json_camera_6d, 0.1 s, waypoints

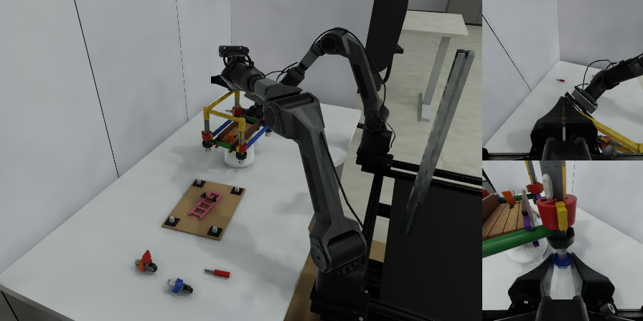R -9 -101 1241, -72 66 -23, -61 -43 66, 28. L -15 -240 1132, 0 -8 100, 100 1 0, 0. Camera 643, 0 -84 -55
{"right": {"position": [-0.009, -0.101, 1.241], "rotation": [-0.340, -0.613, -0.713, -0.610, -0.433, 0.664], "gripper": 0.028}, "left": {"position": [-0.015, -0.240, 1.132], "rotation": [0.008, -0.997, -0.081, 1.000, 0.008, 0.003], "gripper": 0.000}}

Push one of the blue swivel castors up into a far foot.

{"right": {"position": [-0.006, -0.090, 1.250], "rotation": [-0.363, -0.606, -0.708, -0.611, -0.419, 0.672], "gripper": 0.018}, "left": {"position": [-0.014, -0.239, 1.132], "rotation": [0.010, -0.998, -0.062, 1.000, 0.010, -0.008], "gripper": 0.000}}
